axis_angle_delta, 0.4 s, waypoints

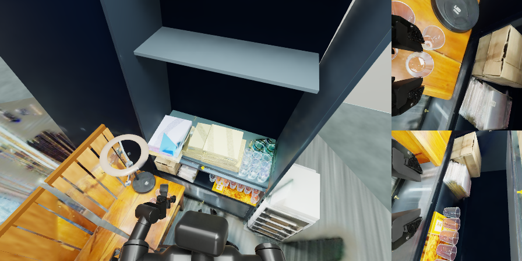R 356 -46 100, 94 8 -34, 9 -100 0, 54. L 444 214 74, 59 1 -81, 0 -100 -1, 49. Camera -48 33 1397, 63 0 -78, 2 -100 2

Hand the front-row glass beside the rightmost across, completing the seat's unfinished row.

right position: 0.0 0.0 0.0; rotation: 0.23 0.93 -0.27 0.1; gripper: 5.4
left position: -0.1 -0.1 -1.3; rotation: -0.23 0.65 -0.72 0.3; gripper: 3.8
